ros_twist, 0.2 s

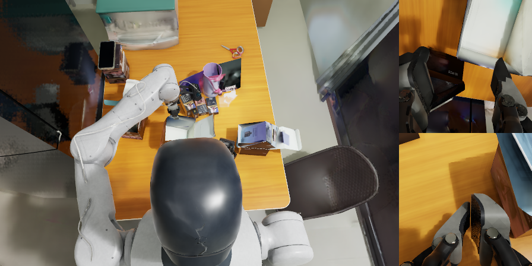R 429 -174 55, 88 -30 -37, -32 -95 1, 0. L 519 71 262, 7 -4 -100, -98 -21 -6, 57. Camera 11 -15 1242, 38 -1 -93, -5 -100 -1

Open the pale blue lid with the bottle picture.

right_twist: {linear: {x: 0.004, y: 0.003, z: -0.001}, angular: {x: 0.00, y: 0.00, z: -0.01}}
right_gripper: {position: 0.000}
left_twist: {linear: {x: 0.005, y: -0.022, z: -0.035}, angular: {x: 0.31, y: 0.32, z: -0.48}}
left_gripper: {position: 0.056}
